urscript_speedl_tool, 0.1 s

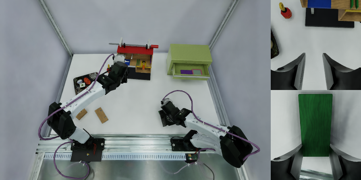R 196 934 318, -12 92 38, 96 1 28, 52. L -96 730 539, 6 56 82, 100 -2 -6, 36. Camera 951, -1 86 51, 100 1 0

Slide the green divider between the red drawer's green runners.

speedl(in_tool([0.016, 0.010, -0.086, -0.03, -0.07, 0.00]), a=5) # right
rq_move(224) # right
speedl(in_tool([0.000, 0.000, 0.000, 0.00, 0.00, 0.00]), a=5) # left
rq_move(154) # left
